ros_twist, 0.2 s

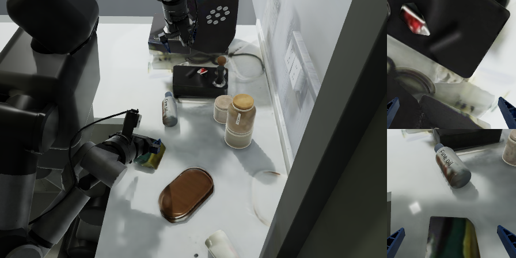R 197 37 116, 23 83 -51, 96 -28 -1, 100. L 301 491 184, 11 17 -98, -89 -42 -17, 101. Camera 373 -691 912, -1 70 -72, 100 2 0

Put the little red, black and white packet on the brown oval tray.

right_twist: {linear: {x: 0.000, y: 0.000, z: 0.000}, angular: {x: 0.00, y: 0.00, z: 0.00}}
right_gripper: {position: 0.101}
left_twist: {linear: {x: 0.073, y: 0.018, z: -0.054}, angular: {x: -0.47, y: -0.22, z: 0.82}}
left_gripper: {position: 0.101}
